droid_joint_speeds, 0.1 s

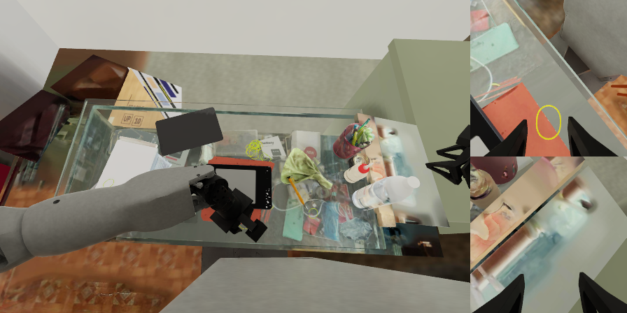R joints 43 -49 -32 114 -11 -32 53, 374 -488 113, 45 33 -83, 68 -73 7, 48. L joints 30 52 -77 -125 -16 22 65, 218 35 30, -29 -37 -88, -75 66 -3, 35. Torso joints -52. Base. Head 0 69. Camera 161 59 701, 36 0 -93, -1 -100 0

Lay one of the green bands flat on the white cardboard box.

[0.00, 0.00, 0.00, 0.00, 0.00, 0.00, 0.00, 0.45, -0.02, -0.02, -0.02, 0.07, -0.03, -0.04, -0.04, 0.61, 0.000, 0.000, 0.000, 0.00, 0.00, 0.00]
